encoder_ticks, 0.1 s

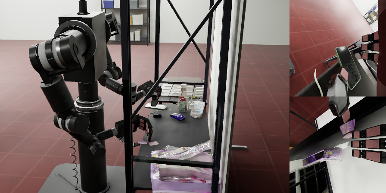R joints 105 -104 -146 -20 25 -60 -79, 328 -45 6, 57 36 -74, 81 -9 58, 57, tips -27 91 161, -24 149 175, -30 172 152, -27 191 125. L joints 72 91 131 68 81 -102 105, 342 485 54, 76 23 -60, 30 -95 1, 93, tips -28 -95 160, 10 -193 196, 2 -216 170, 2 -234 140. Camera 518 -1775 925, -10 93 -34, 99 10 0
3240,868,381,1818,2335,1368,1146,57,-27,91,161,-24,149,175,-30,172,152,-27,191,125,2867,3078,3541,2819,2966,882,3240,93,-28,-95,160,10,-193,196,2,-216,170,2,-234,140

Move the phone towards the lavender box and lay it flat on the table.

3242,867,382,1820,2335,1368,1146,50,-26,92,160,-27,142,169,-33,164,146,-31,184,119,2867,3078,3541,2819,2966,882,3240,92,-27,-96,160,9,-193,196,2,-216,170,2,-234,140
